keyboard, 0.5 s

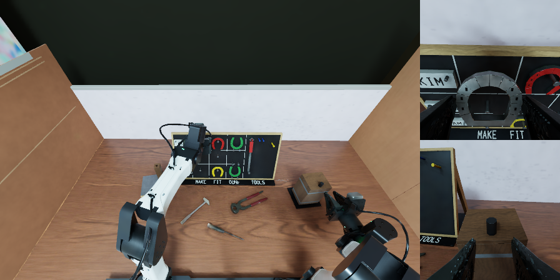R 474 660 324, -10 9 99, 100 1 10, 35. L -63 575 539, 2 58 81, 100 0 -2, 61. Camera 849, -1 72 70, 100 2 0

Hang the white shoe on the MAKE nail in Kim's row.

L> f8 w5 x40
